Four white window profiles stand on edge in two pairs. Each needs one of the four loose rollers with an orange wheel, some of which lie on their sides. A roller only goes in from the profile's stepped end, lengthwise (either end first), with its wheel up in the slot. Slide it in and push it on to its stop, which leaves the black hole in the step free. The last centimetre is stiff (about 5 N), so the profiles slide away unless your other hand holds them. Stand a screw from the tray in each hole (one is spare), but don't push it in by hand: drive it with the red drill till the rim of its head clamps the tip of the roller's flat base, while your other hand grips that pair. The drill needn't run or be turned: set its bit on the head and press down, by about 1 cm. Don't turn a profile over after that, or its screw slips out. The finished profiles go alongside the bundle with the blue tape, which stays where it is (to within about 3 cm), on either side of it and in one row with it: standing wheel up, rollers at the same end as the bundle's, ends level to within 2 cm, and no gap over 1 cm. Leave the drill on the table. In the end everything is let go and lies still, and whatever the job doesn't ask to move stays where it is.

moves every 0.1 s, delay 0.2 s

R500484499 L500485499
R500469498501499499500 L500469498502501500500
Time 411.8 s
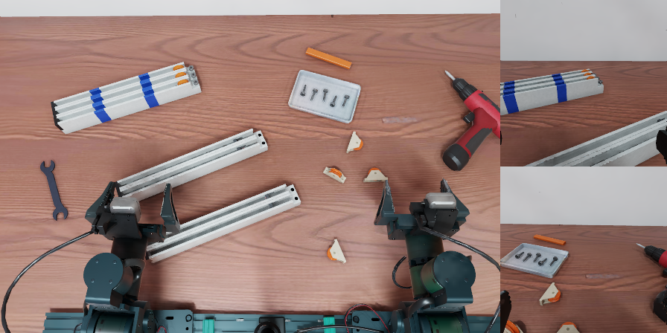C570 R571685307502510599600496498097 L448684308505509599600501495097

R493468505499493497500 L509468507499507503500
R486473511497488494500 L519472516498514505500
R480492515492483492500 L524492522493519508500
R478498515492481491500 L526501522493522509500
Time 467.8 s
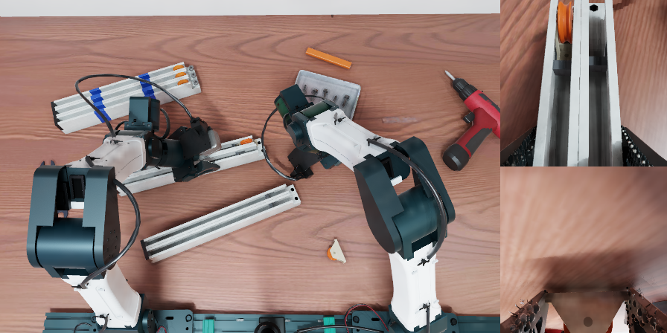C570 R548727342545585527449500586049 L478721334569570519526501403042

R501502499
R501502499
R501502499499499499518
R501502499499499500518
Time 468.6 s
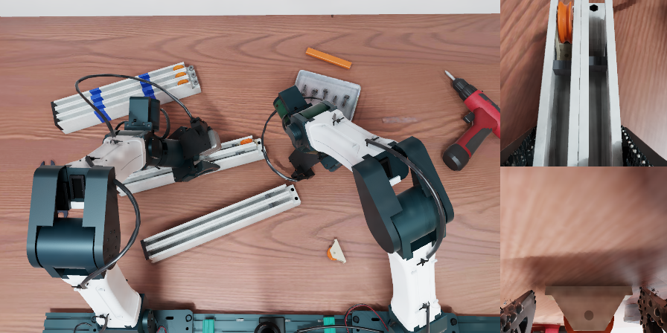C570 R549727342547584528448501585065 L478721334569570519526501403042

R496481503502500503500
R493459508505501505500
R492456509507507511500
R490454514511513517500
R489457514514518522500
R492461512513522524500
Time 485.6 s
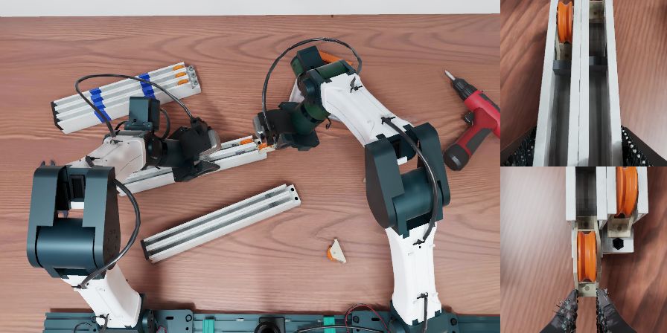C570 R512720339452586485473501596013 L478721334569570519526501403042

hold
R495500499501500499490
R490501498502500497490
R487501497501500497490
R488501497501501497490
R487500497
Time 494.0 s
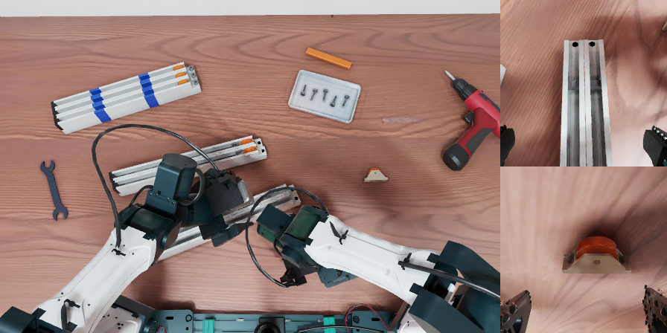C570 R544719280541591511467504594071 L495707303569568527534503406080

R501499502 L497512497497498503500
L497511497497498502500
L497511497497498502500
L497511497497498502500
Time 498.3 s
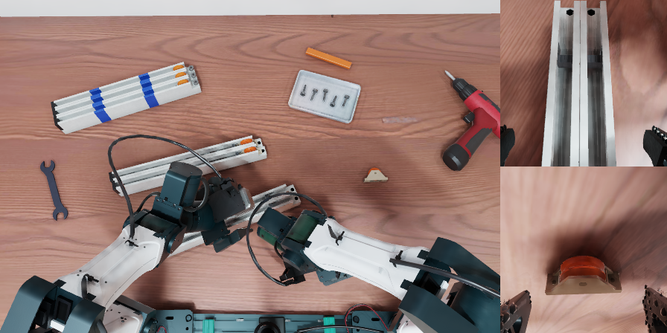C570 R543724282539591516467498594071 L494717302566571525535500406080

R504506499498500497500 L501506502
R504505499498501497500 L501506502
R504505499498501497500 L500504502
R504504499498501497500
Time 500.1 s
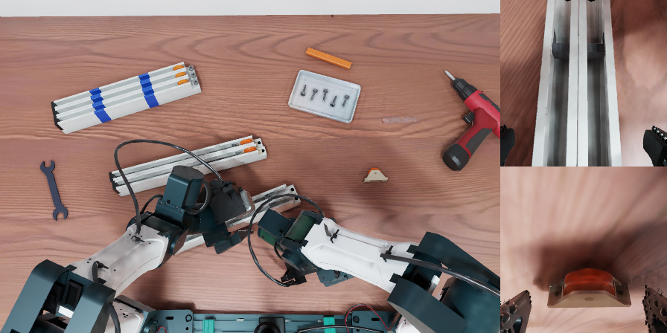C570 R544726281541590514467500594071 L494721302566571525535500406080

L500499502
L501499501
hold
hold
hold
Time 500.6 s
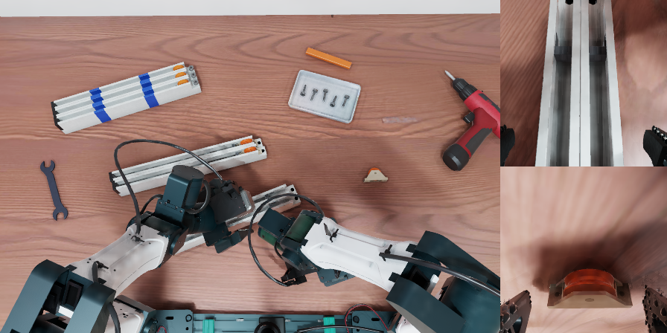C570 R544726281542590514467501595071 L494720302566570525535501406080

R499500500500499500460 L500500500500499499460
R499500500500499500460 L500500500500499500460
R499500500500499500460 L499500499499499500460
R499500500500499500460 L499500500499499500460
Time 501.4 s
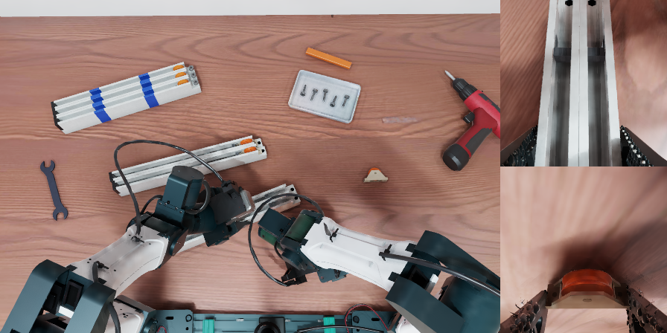C570 R545726281542590513468501595049 L494720302567570526536501407042

R488472506508507512490
R488477507511512517490
R492487504511517517490
R496493502510519517490
R497497500509520517490
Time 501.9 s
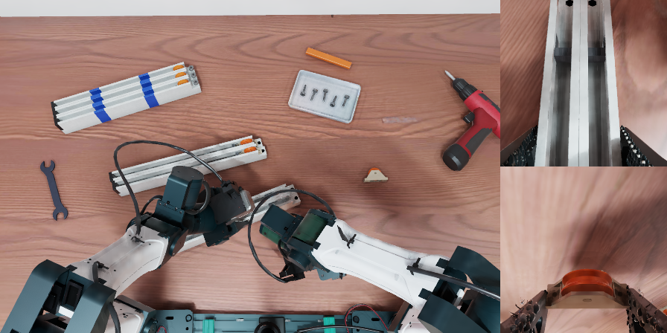C570 R542720283534592519472491596049 L494720302567570526536501407042

R496497501509521517490
R494496502509521518490
R494496503509522518490
R494496503510522518490
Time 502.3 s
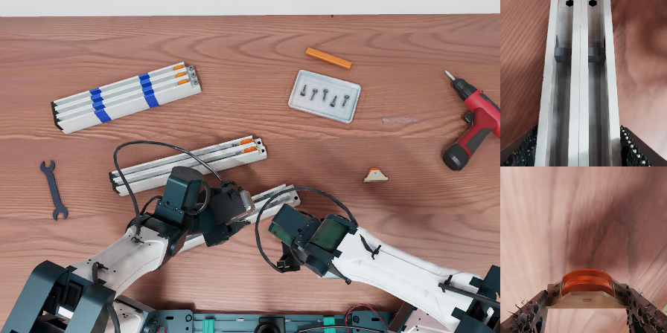C570 R541719284524594524488479597049 L494720302567570526536501407042

R494497503510522518490
R495497502509522519490
R495497502509521519490
R494497502509521519490
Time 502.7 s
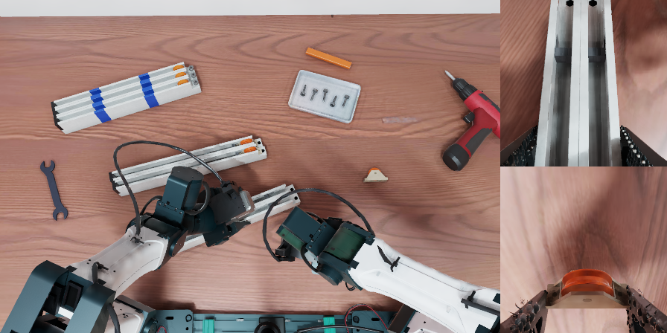C570 R538719286512594531511468594049 L494720302567570526536501407042

R494497502509521518490
R495497503509522518490
R495497504510521518490
R496496505511522518490
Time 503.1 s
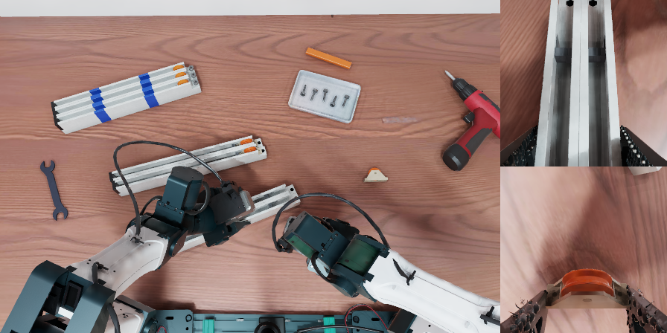C570 R536720287500592540538463585049 L494720302567570526536501407042

R497496505511522518490
R498496505511522518490
R498496506511522518490
R499497506511522517490
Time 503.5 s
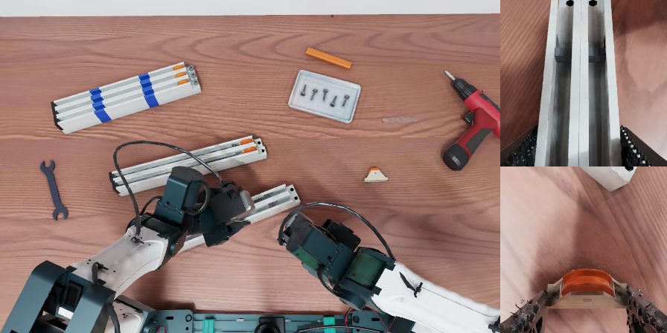C570 R533720288492586550558463572049 L494720302567570526536501407042

R500498506510523516490
R501500506510523516490
R501501507510524516490
R502502507511524516490
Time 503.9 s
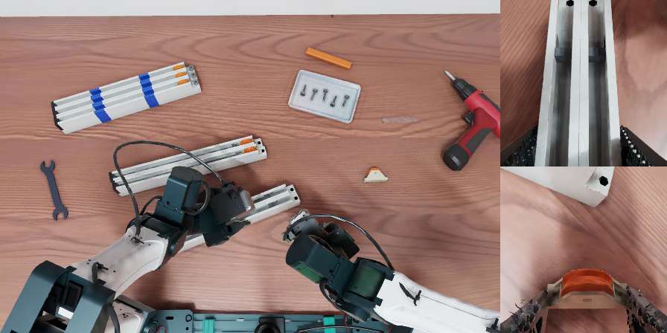C570 R530720290488578561576468556049 L494720302567570526536501407042

R501500507511524516490
R502499508512523517490
R502498508513523518490
R501498509513523518490
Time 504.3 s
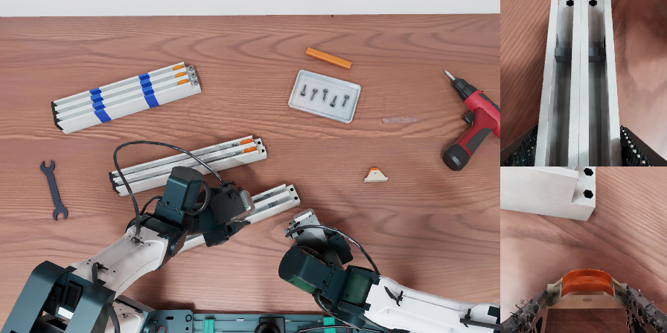C570 R528722292489570570589476538049 L494720302566570526536501407042

R500497509513524518490
R502500508511521516490
R503501507510518514490
R502500505509514512490
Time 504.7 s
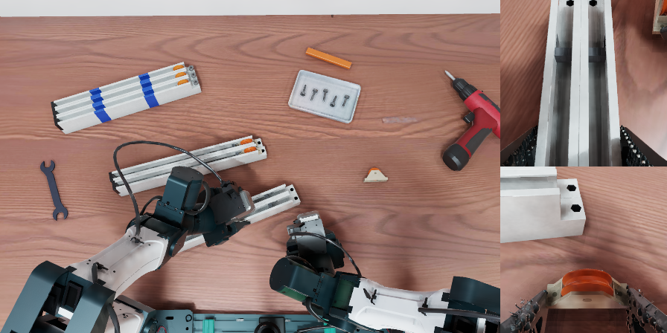C570 R526724294493561579598488518049 L494720302566570526536501407042

R503499503507511508490
R503499503506507506490
R502500503505505505490
R503503502504504503490
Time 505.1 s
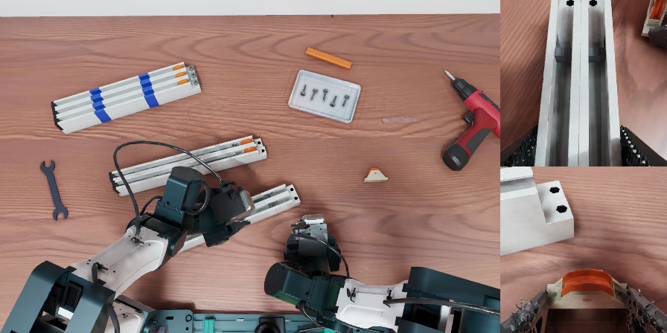C570 R526726295497556583600495506049 L494720302566570526536501407042

R505504500503503500490
R504501500503503501490
R504500499
R504500499
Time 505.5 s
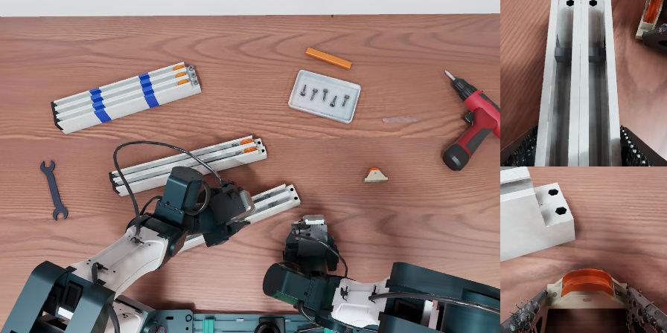C570 R526727296497554584600498504049 L494720302566570526536501407042

R504500499
R504500499
R504500499
R504500499
R504500499
R504500499
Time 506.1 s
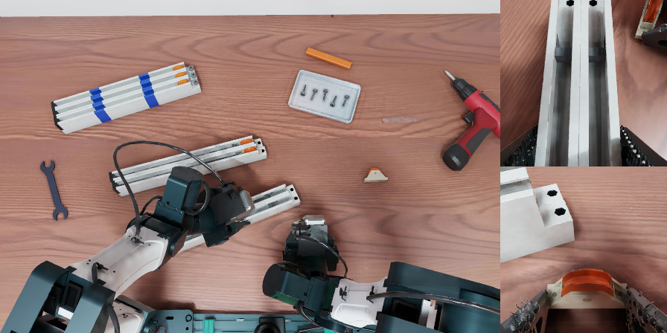C570 R526727296498553585600499503049 L494720302566570526536501407042

R503500499
R503500499
R503500500
R502500500
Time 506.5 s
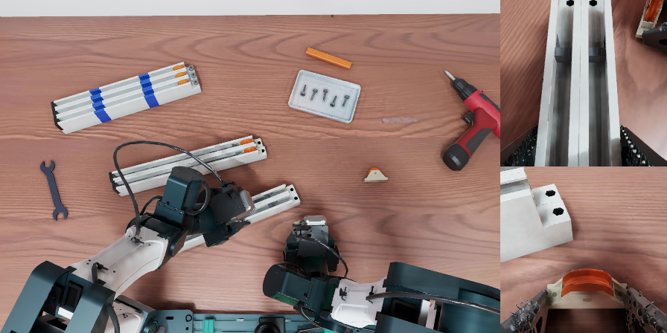C570 R526727296498553585600499503049 L494720302566570526536501407042

R502500500
R502500500
R502500500
R502500500
R502500499
R502500499
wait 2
R502500500500500499518
R501500500500500499518
R501500500500500499515
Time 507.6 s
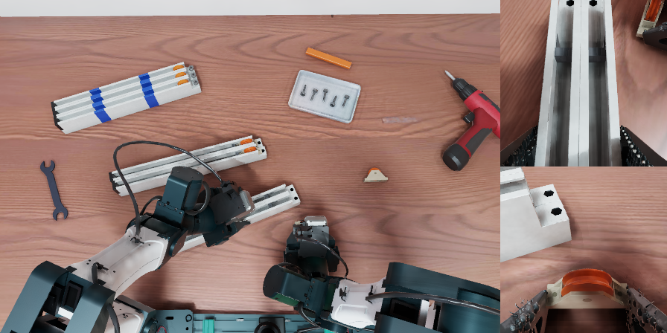C570 R526727295498552585600499503050 L494720302566570526536501407042

hold
hold
hold
R493484502500500503500
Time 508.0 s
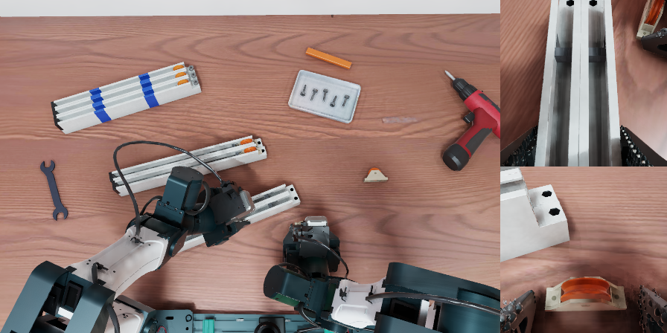C570 R527727295499552585600499502066 L494720302566570526536501407042

R485468504501499506500
R484466504500492506500
R483470504499485506500
R492483501497478498500
R500493499495475492500
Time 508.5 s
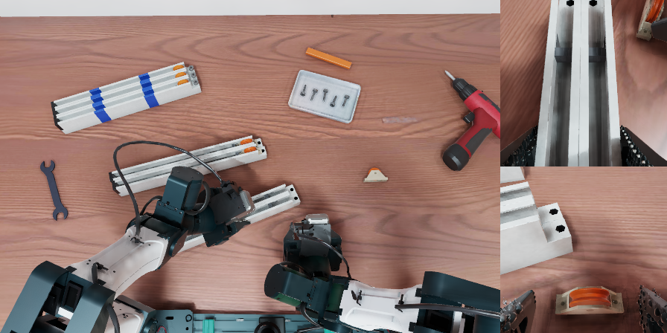C570 R526721295495552585600501505066 L494720302566570526536501407042

R499496497494472489500
R494495497494470490500
R491492497495468491469
R488489498495467492469
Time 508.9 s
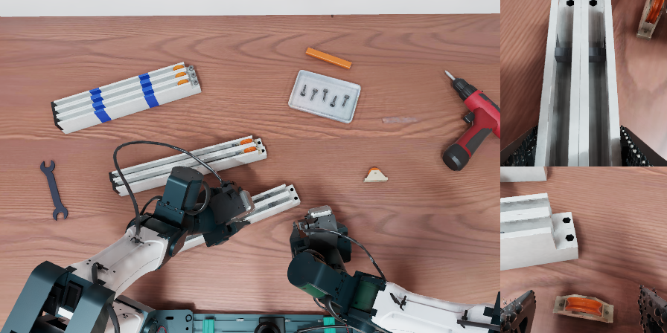C570 R528717296482557580597497524066 L494720302566570526536501407042

R485485498496466493485
R482480500498466495500
R480475502499465497500
R480473503500465498500
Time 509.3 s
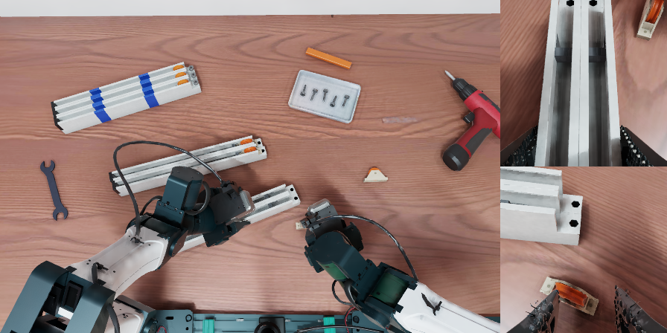C570 R530718295471567568587489548036 L494720302566570526536501407042

R482477501499465498500
R483479500499464498500
R485481501498464498500
R487482502498465499500
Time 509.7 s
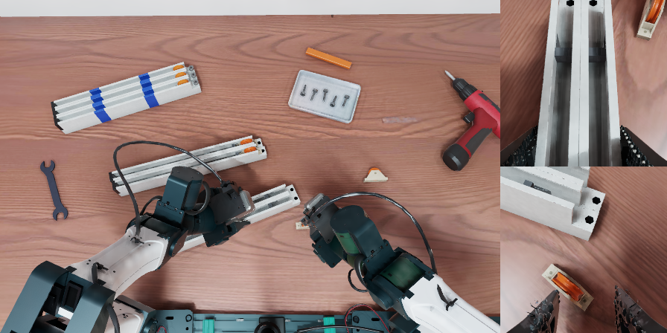C570 R531716296461575553571488569036 L494720302566570526536501407042

R487480503500465500500
R488478505501465501500
R489478507502466502500
R491479509503467502500
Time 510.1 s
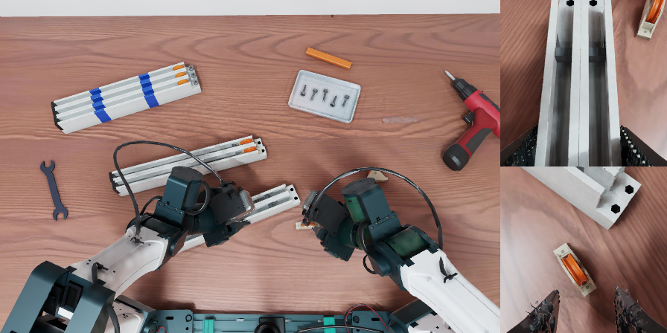C570 R532717294456584531548494587036 L494720302566570526536501407042

R493485507503467502500
R495490507502468502500
R494495506503473503500
R492497508505479505500
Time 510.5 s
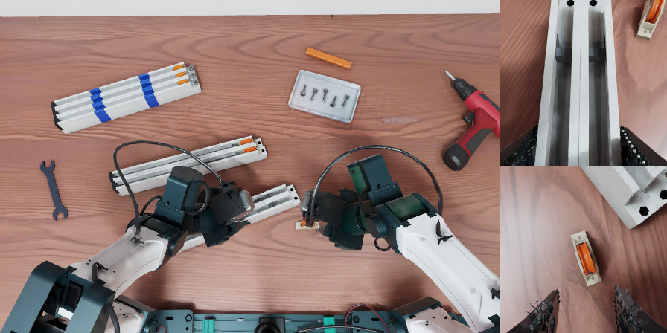C570 R533716293454588509522501598036 L494720302566570526536501407042

R492497507505484506500
R493496507503488505500
R493492508503492506500
R492492510504495506500
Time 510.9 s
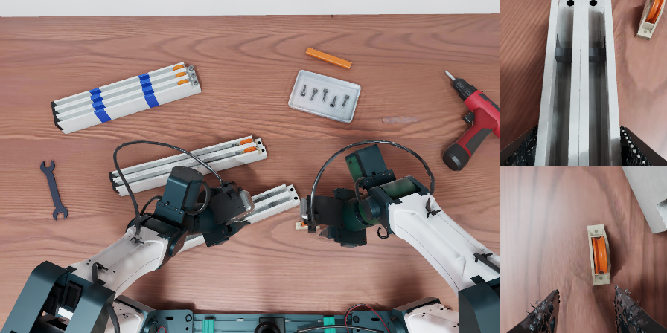C570 R534719292455589498502503600036 L494720302566570526536501407042

R492494510504497507500
R493497509503498506500
R492498509503499506500
R493496507502499506500
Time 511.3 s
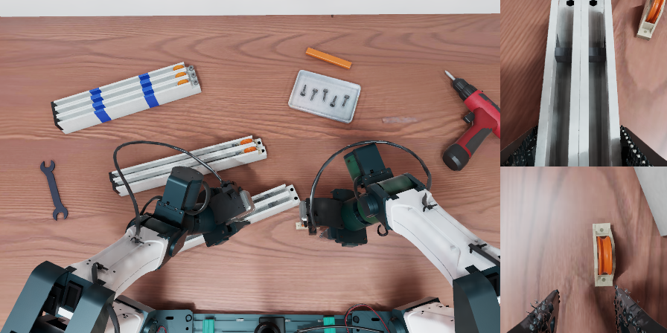C570 R534721292456590496498503600036 L494720302566570526536501407042

R494495505502499506500
R494495504502499506500
R494494504502499506500
R495494503501499506500
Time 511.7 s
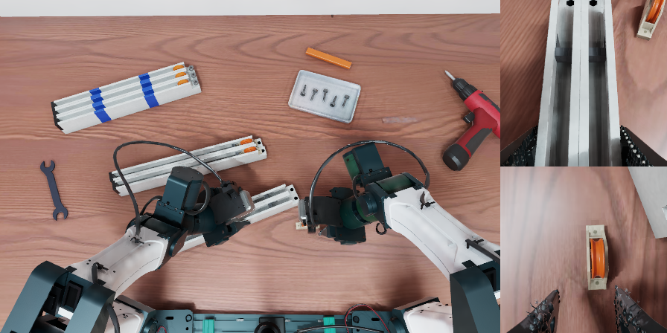C570 R534721294455589497497502600036 L494720302566570526536501407042

R495494503501499506500
R495494503501499506500
R494495503501499506500
R494494503501499506500
R494495503501499506500
R494494503501499506500
R494494503501499506500
R494494503501499506500
R495494503501499505500
R495494503501499505500
R495495503501499505500
R496495503501500504500
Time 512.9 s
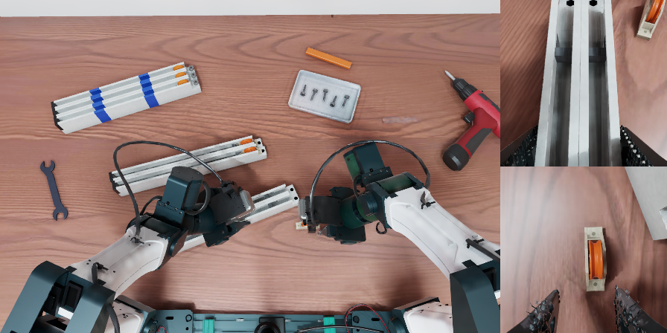C570 R533721294454589497497501600035 L494720302566570526536501407042

R496496503501500504500
R496496503501500504500
R496496503501500504500
R496496503501500504500
R496496503501500504500
R496496503501500504500
R497497502501500503500
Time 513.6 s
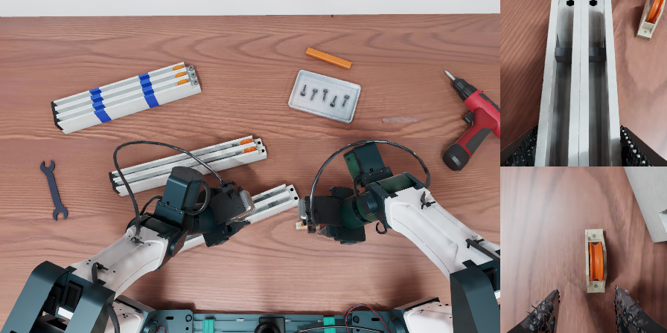C570 R533721294453588497497501600035 L494720302566570526536501407042

R498497502
R499498501
hold
hold
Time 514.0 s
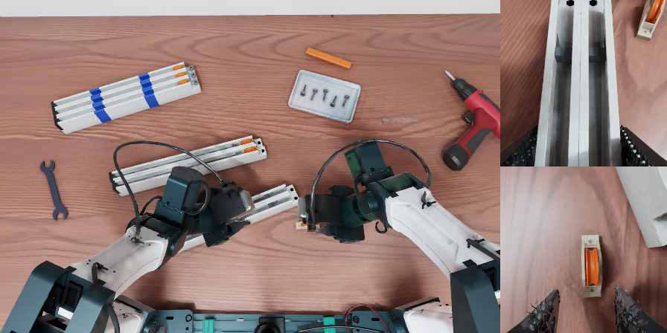C570 R532720294451587498497501600035 L494720302566570526536501407042

R504503502
R507507503501498500500
R506507501
R503509498
R501510498
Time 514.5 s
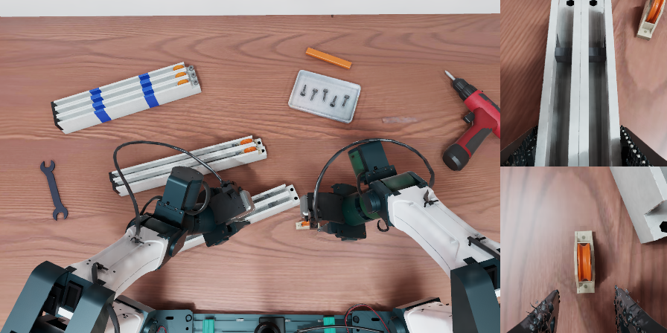C570 R533721296450587499497500600035 L494720302566570526536501407042

R501512498
R501512497
R501509497
R501509497
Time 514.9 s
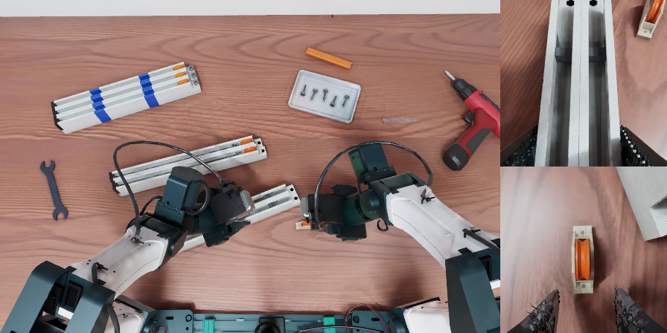C570 R534724296450587499495499600035 L494720302566570526536501407042

R500510497
R501509496
R501507496
R501504497
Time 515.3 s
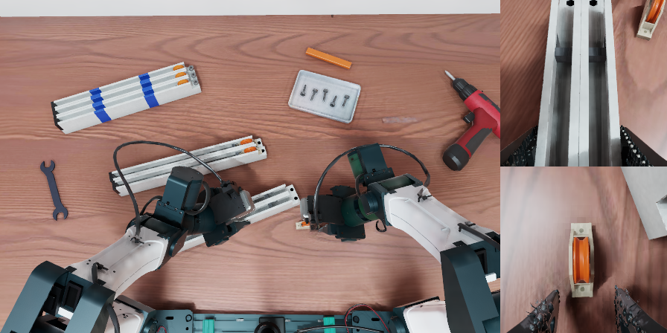C570 R534726296450587499495499600035 L494720302566570526536501407042

R500503497
R500503497
R501503497
R500503497
R500503497
R501503497
R501502497
R500502497
R500502497
R500502497
R500502497
R500501499
R500500500500500501500
R500501499500500500500
R501502498499499500500
R501502498
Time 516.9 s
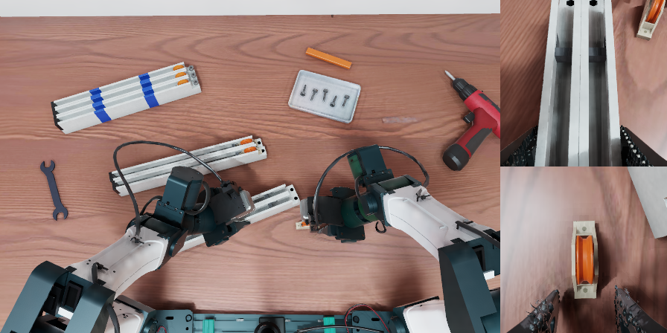C570 R534727296450587498495499600035 L494720302566570526536501407042

hold
hold
hold
R501501500500500499465
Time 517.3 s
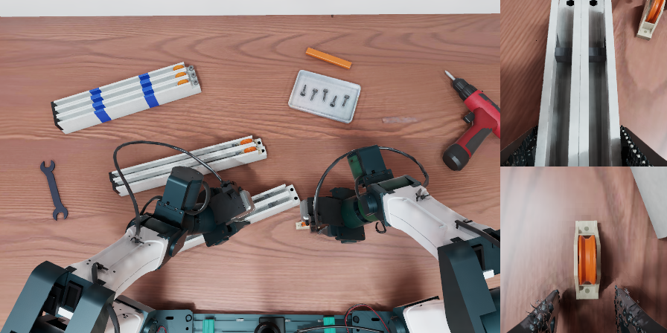C570 R534727295450587498495499600035 L494720302566570526536501407042

R501501500499500499465
R501501500500500499488
R501500500500500499488
R501500500500500499488
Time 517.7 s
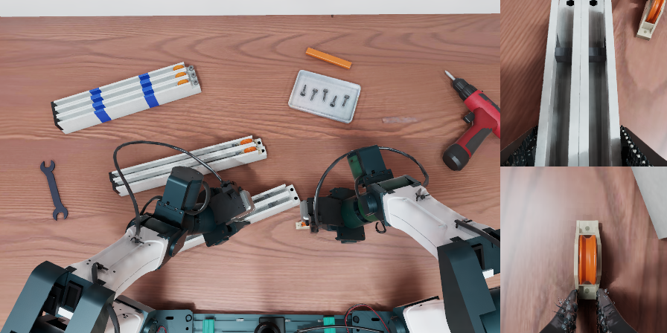C570 R534727295450587497494500600013 L494720302566570526536501407042

R498484505503500501490
R496469510505500502490
R496453512507497502490
R495443517509494502490
R496445529508488502490
R498451541507484502490
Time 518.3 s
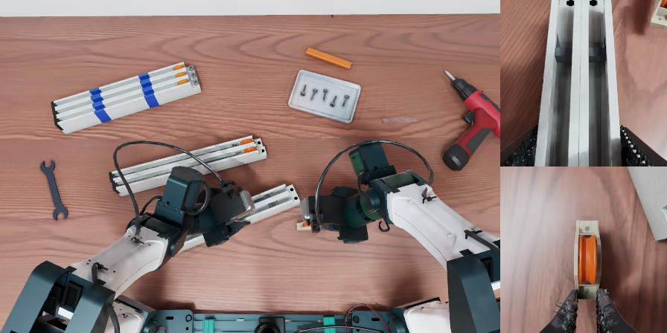C570 R534720294451587495493502600013 L494720302566570526536501407042

R499469551506483502490
R499486551505482501490
R500495542505485501490
R500499539505486501490
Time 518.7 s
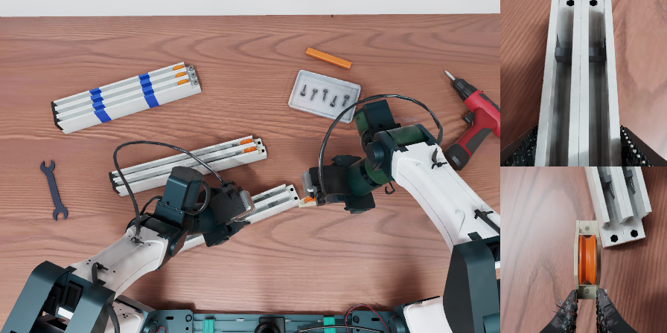C570 R534707306451586489480502598013 L494720302566570526536501407042

R501499535504488501490
R501500530504490500490
R499505517504493500490
R498508508503495500490
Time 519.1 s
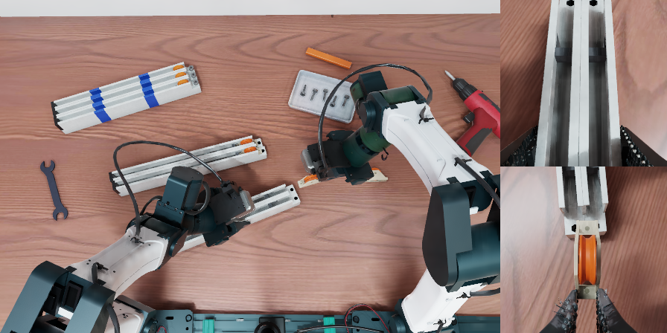C570 R534709317452586482468502595013 L494720302566570526536501407042

R497509504502496499490
R497511502501497499490
R497510500
R498509498
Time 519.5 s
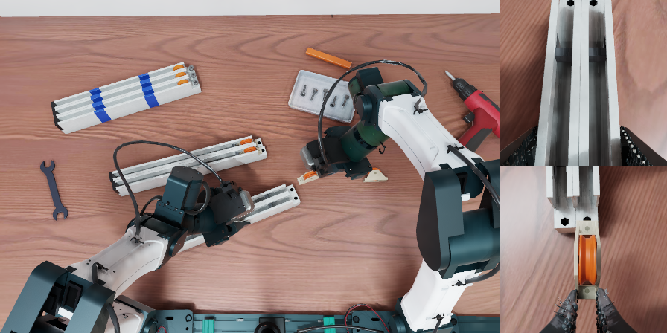C570 R534711319452586481464500593013 L494720302566570526536501407042

R497509497
R496510497
R495511497
R495510496
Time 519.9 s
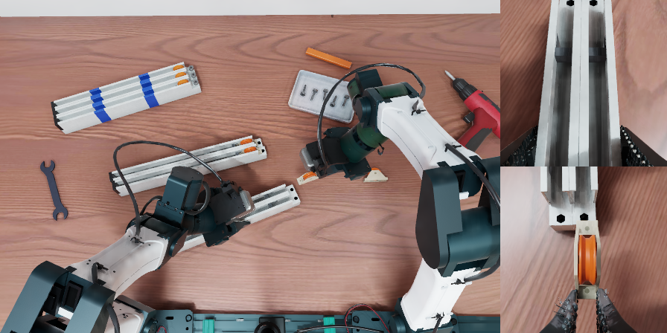C570 R534713320452586482464499593013 L494720302566570526536501407042

R496507496
R497505497
R497504498
R497504498
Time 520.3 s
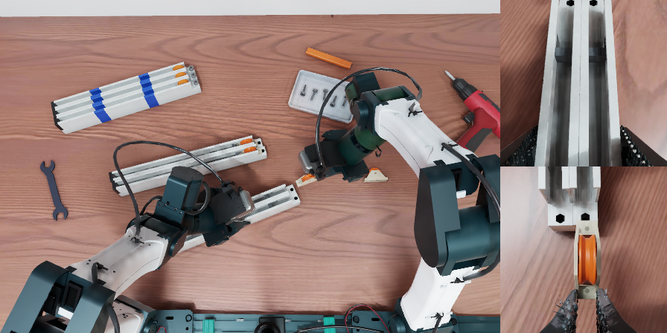C570 R533715319452586482463499593013 L494720302566570526536501407042

R497504498
R497504498
R497504498
R497503498
R498503498
R500502499
hold
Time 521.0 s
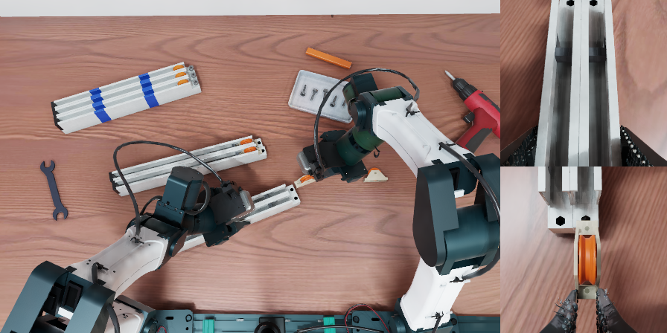C570 R533716319452586481462500593013 L494720302566570526536501407042

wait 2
R496503498500499499490
R492505497
R493507498
R497508498
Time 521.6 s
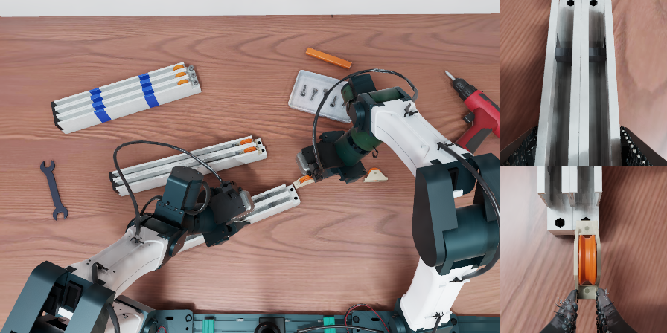C570 R532716319453586481462499592013 L494720302566570526536501407042

R500509499
R501509499
R498506499
R496503498
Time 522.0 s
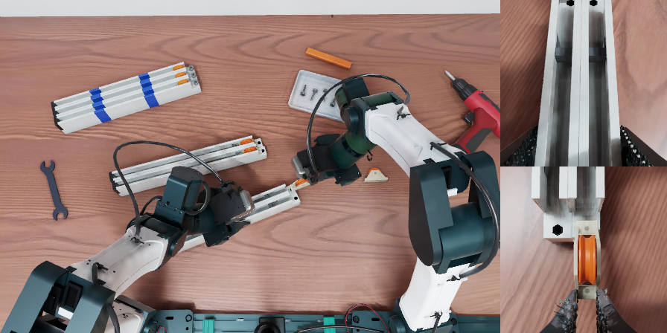C570 R530719318453586481461500592013 L494720302566570526536501407042

R494501498
R494500497
R494500498
R495499498
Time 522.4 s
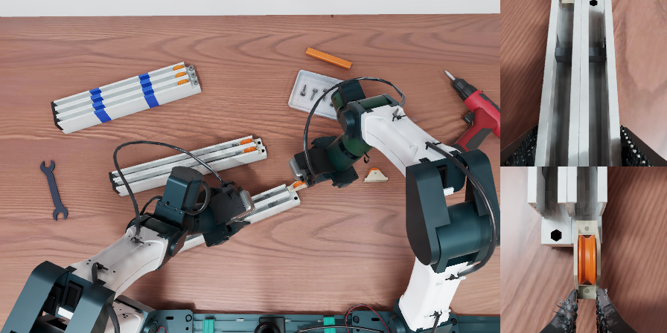C570 R529720318453586480461500592013 L494720302566570526536501407042

R497498499
R498498499
R499498500
R499498500
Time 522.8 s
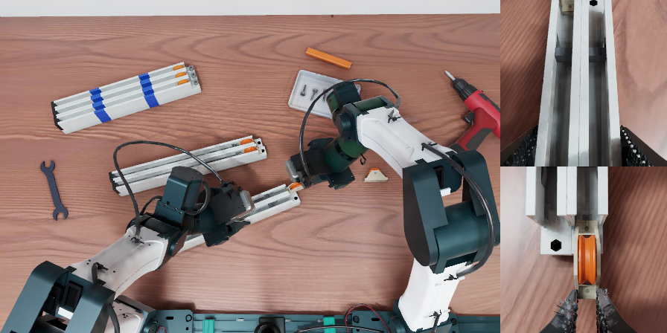C570 R527721317453586480461501592013 L494720302566570526536501407042

R499498500
R499498500
R499498500
R499498500
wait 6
R498499499
R495499498
R492499496
